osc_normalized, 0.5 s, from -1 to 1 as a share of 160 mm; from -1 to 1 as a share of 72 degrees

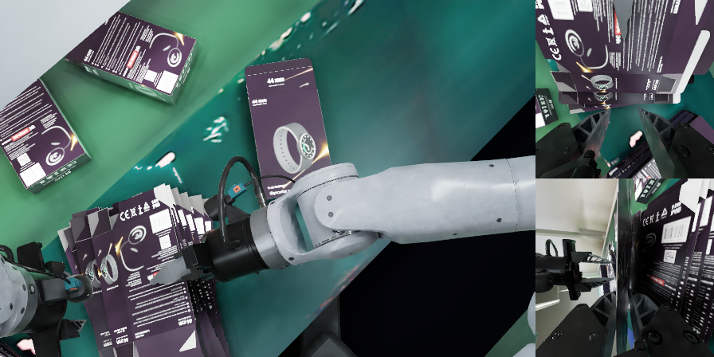R 336 39 96, 41 82 -40, -17 -36 -92, 8. L 391 142 87, -10 -18 -98, -88 48 0, 40. Camera 171 9 983, 18 -18 -97, -70 -71 0

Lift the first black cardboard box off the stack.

[-0.058, -0.427, 0.462, -0.229, -0.123, 0.264, 1.00, -0.101, -0.123, 0.228, -0.092, 0.029, 0.022, 0.03]
